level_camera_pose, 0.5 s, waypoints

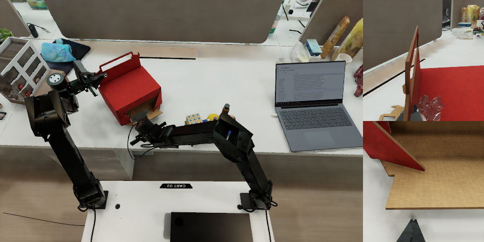R -155 835 467, -44 68 59, 81 0 59, 0. L -326 692 662, 80 0 60, 60 7 -80, 3. Camera 869, 1 85 53, 100 -2 0
R461709367456568559581500559000 L418673416580500560560507420003

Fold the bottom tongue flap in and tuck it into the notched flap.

R458707370456568559581500559000 L418674415580500560560505420000
